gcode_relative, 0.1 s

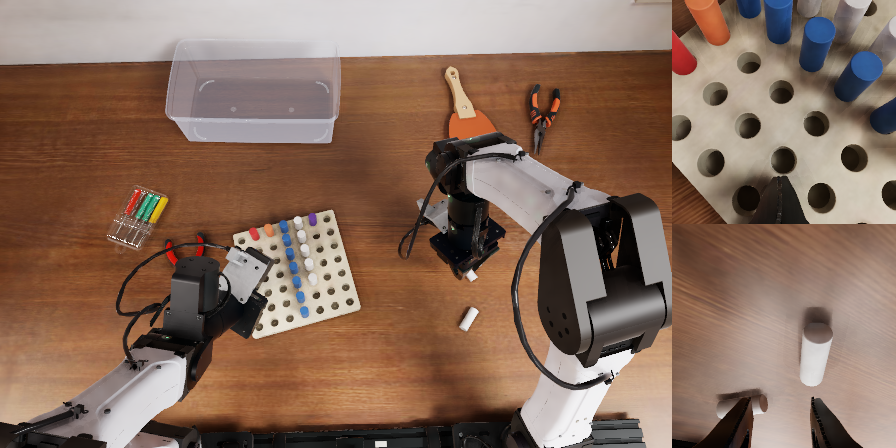R 274 -202 45, -35 -17 -92, 51 -86 -3, 29. L 260 153 29, 54 -36 -76, -55 -84 1, 0. Camera 68 29 794, 37 -2 -93, -3 -100 1

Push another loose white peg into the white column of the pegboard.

T1 G91 G1 X0.0 Y0.0 Z0.0 A0.0 B0.0 C0.0 S29.6
T2 G91 G1 X0.0 Y0.0 Z0.6
